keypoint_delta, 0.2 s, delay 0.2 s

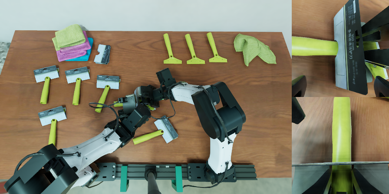R -20 775 257, -80 59 -10, -12 1 99, 23. L -38 733 202, 11 76 64, 97 -23 11, 74. Camera 794, 1 94 34, 100 -1 0

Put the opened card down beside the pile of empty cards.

R500500500497500523502500477 L496503503481506500507497500
